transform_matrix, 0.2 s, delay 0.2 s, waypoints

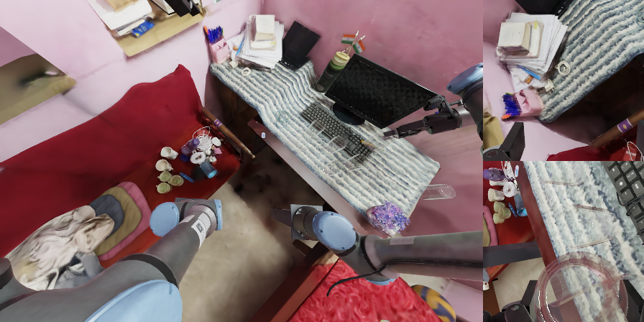R 386 -590 205, -7 72 -69, 18 -67 -72, 67. L 512 151 591, 58 -25 -77, -81 -20 -55, 87. Camera 69 13 754, 30 4 -95, 6 -100 -2
right matrix: 0.982 0.176 -0.065 0.386 0.168 -0.673 0.720 -0.590 0.083 -0.719 -0.690 0.205; gripper: 0.067
left matrix: 0.019 -0.812 0.583 0.512 -0.947 -0.202 -0.251 0.151 0.321 -0.548 -0.773 0.591; gripper: 0.087

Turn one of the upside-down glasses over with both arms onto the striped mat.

right matrix: 0.819 -0.267 -0.508 0.345 0.274 -0.596 0.755 -0.380 -0.504 -0.757 -0.415 0.200; gripper: 0.027
left matrix: 0.028 -0.813 0.582 0.511 -0.946 -0.210 -0.248 0.151 0.324 -0.543 -0.775 0.591; gripper: 0.088
